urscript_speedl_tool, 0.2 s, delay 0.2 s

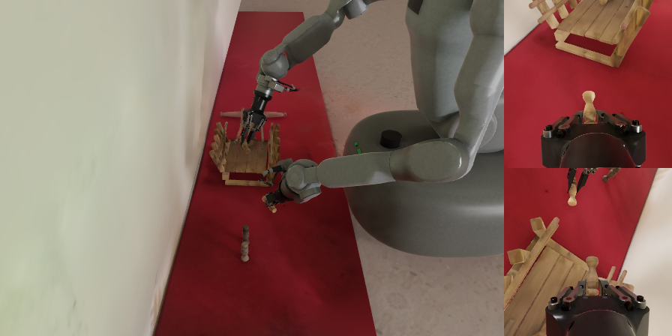R -26 776 1247, -36 83 -42, -76 -52 -38, 20. L 60 887 1035, -28 80 54, 90 3 43, 20. Camera 920, 0 58 81, 100 0 0

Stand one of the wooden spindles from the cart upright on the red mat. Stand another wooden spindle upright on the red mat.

speedl(in_tool([0.046, 0.025, 0.010, -0.13, -0.11, -0.49]), a=5) # right
rq_move(254) # right
speedl(in_tool([-0.009, -0.031, -0.037, 0.11, -0.09, 0.71]), a=5) # left
rq_move(255) # left
